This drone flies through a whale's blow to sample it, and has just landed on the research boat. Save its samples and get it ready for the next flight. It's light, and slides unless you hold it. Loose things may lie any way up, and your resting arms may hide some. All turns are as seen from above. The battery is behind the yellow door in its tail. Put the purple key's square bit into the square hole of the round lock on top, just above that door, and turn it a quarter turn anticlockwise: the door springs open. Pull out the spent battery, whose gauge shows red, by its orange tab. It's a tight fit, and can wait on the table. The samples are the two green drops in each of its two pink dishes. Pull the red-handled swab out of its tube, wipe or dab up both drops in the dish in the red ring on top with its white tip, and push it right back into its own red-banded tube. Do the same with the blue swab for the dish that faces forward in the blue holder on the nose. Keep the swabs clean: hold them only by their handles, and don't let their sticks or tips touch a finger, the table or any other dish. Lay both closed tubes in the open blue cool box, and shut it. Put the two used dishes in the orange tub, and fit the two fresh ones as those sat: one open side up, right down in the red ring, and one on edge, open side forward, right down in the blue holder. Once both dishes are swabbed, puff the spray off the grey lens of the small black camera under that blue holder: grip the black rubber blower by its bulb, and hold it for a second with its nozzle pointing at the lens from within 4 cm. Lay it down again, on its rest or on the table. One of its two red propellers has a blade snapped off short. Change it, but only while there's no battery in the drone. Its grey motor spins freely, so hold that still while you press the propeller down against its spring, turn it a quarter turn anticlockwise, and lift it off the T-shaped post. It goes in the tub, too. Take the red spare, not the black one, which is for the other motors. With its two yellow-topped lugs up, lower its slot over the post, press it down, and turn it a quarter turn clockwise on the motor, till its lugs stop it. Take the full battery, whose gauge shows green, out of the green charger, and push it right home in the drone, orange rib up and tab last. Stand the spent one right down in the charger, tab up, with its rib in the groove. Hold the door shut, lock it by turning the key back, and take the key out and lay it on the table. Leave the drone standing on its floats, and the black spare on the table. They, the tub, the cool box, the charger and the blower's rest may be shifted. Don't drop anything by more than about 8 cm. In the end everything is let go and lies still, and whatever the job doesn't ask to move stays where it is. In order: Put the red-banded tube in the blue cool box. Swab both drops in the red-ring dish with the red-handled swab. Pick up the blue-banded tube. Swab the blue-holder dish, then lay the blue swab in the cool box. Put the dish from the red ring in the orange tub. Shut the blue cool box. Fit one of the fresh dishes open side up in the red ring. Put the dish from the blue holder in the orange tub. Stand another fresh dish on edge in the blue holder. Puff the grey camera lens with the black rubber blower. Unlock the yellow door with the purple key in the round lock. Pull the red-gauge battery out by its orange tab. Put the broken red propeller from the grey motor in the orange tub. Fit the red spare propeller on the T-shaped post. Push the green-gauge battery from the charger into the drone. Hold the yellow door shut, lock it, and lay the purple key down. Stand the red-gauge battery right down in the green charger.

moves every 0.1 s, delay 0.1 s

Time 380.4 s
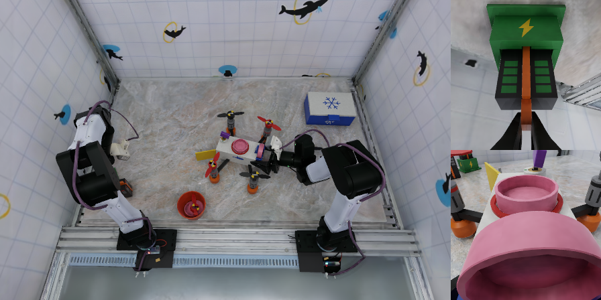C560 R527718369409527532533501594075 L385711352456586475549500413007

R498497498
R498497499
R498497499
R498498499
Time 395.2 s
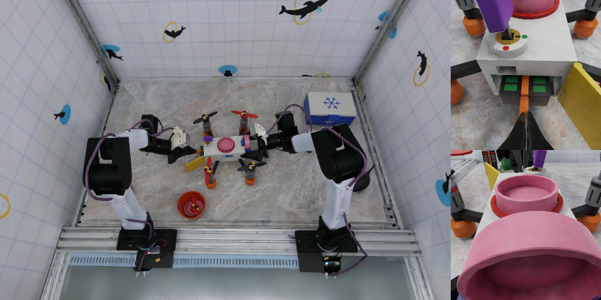C560 R515718376404528496496501600075 L472718372585551511512501401001

R490500493 L529504493500503499500
R490500492 L525505492499503499500
R490500492498497500490 L522507491
R491501491499497500490 L520507492
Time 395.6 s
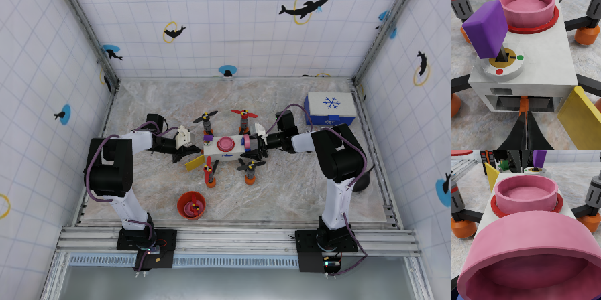C560 R514717377404528497497500600075 L476717373586550511511502401001

R491501491499497500490 L519507492
R491501491498497500490 L520507491
R491501491498497500490 L521507492
R492501491499497500490 L520508491
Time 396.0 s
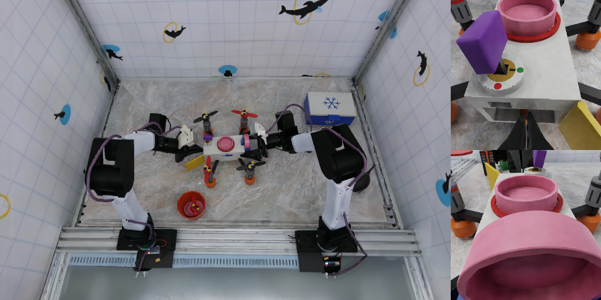C560 R514717377404528497497500600075 L479717373586549511512502401001

R492501491499497500490 L518507491
R492501491498497500490 L517506491500503501500
R492501491499497500490 L516505491501504500500
R492501491499497500490 L516505491501504500500
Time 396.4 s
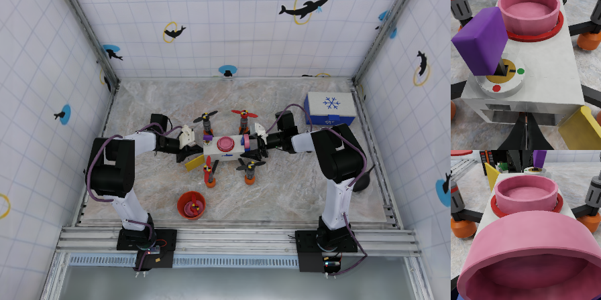C560 R514717377404528497497500600075 L479717373586550511513500401001

R492501491499497500490 L516505491501504500500
R492501491499497500490 L516505491501504500500
R492501491499497500490 L516505491501504500500
R492501491499497500490 L516505491501504500500
R492501491499497500490 L516505491501504500500
R492501491499497500490 L516505491501504500500
R492501491499497501490 L516505491501504500500
R492501491498497500490 L516505491501504500500
R492501491498497500490 L516505491501504500500
R496501496499499500490 L508503492501503500500
R501501500500500500490 L500501493
L501502493
L495500494500502500500
L491498496
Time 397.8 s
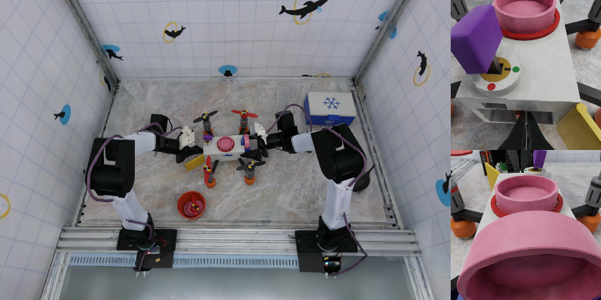C560 R514717377404528497497500600075 L479718372586551510511501401001

L489496499
L492495501
L495495501501500498500
L496496500
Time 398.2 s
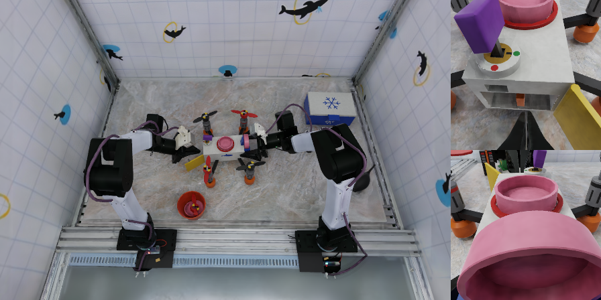C560 R514717377404528497497500600075 L475718372585552510512500401001

L494495501
L494494501
L494494502
L496495501
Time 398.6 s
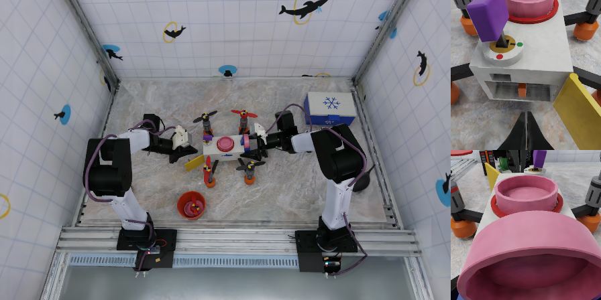C560 R514717377404528497497500600075 L472717372585552511513500401001

L499496500
L501498499
L502499500
L502498501
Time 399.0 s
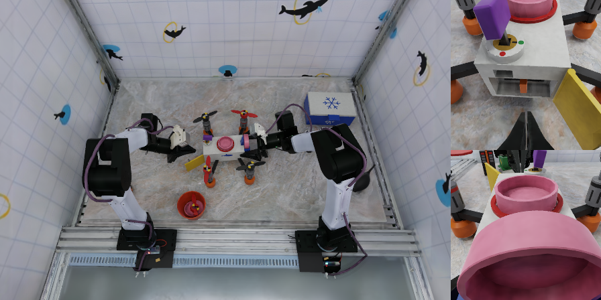C560 R514717377404528497497500600075 L471716372585552511512500401001

L502498501
L502499501
L502499501
hold
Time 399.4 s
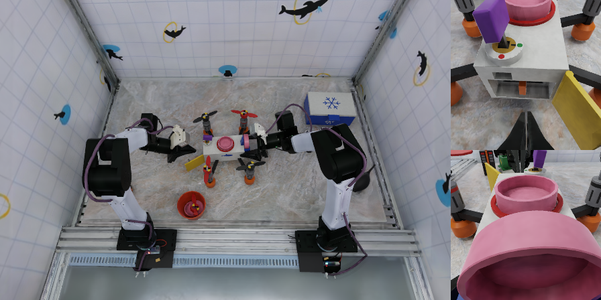C560 R514717377404528497497500600075 L472716372585551510512500401001

hold
hold
hold
hold
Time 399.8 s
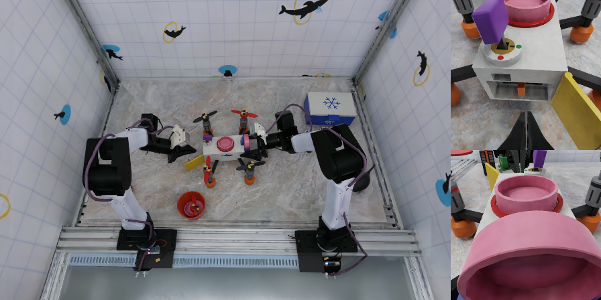C560 R514717377404528497497500600075 L472716372586550510512499401001

hold
R500500499500500500518 L495486501497497500500
R500501500500500500518 L489473499494495499500
R500501500499500500516 L490473497493495499500
R501504503500502498500 L489469484489494499500
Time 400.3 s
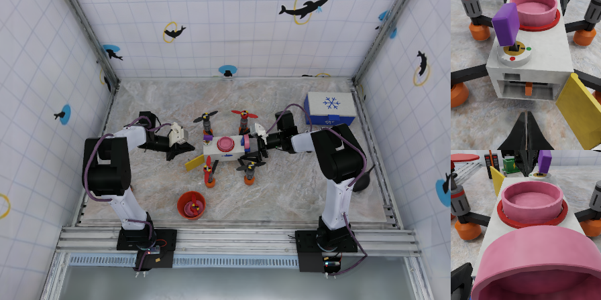C560 R514716376404526494495501600091 L470713374586550512514499401001

R501505505501503497500 L489466471486493499500
R501505505501503497500 L490470473487494499500
R514502506501503497500 L490476465485494498496
R526498506501503497500 L491484457482494498500
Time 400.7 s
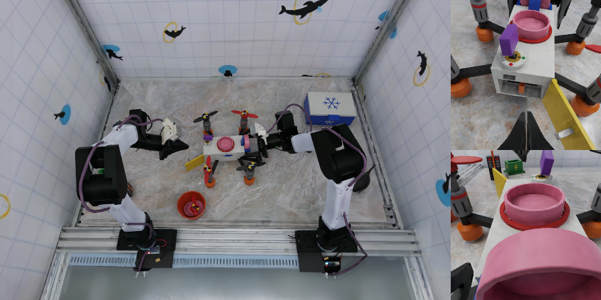C560 R514716375404526494494501600091 L466705370586550513520492402001

R528496504500503497500 L492489458483494498500
R534491502 L494498451481494498500
R536485497 L495508448480495498500
R528484495 L497509456482496498500
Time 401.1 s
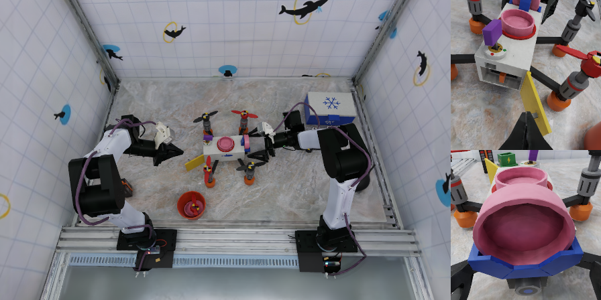C560 R524717379404529498499502600091 L462703359586550512527477407000

R515474492500498498500 L501516463483496498500
R502466488499498495500 L504524467483497498500
R491456489499499493489 L504521473486498499500
R484454491499499491489 L502511484492498500500
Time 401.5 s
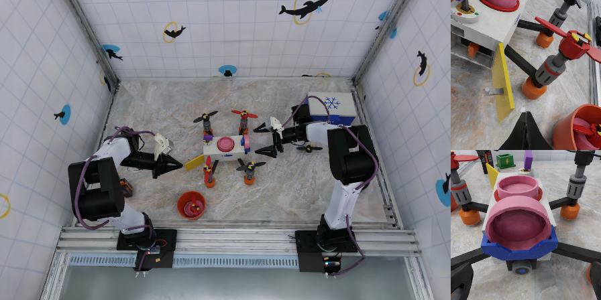C560 R527708380405531499499499600087 L462709350587549507529462412000

R487471492497500492494 L501505492496498501500
R483481495494501491487 L501504492496499501500
R479486498492501490487 L501504491495499500500
R481487499494501492493 L501503491496499500500
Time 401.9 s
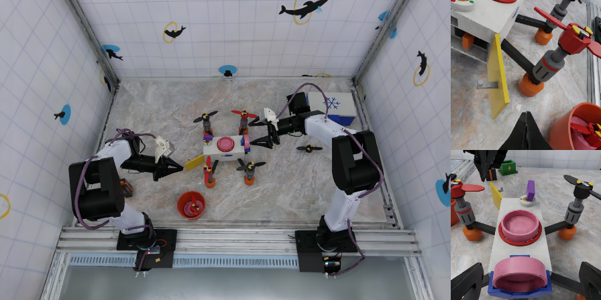C560 R522698379407536498497497600072 L462710351587550507529462412000

R474490501495501491487 L501503492496499500500
R472499503493501490488 L500501494
R475502503493501490494 L500499497
R470510502494501487487 L500498498
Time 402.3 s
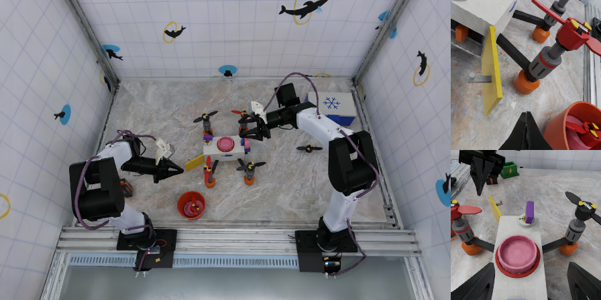C560 R510691381409541495493496600057 L462711349587549506530459414000

R472519500493502483487 L500499498
R474520500494502483493
R477518498495503482492
R484516498496504482492
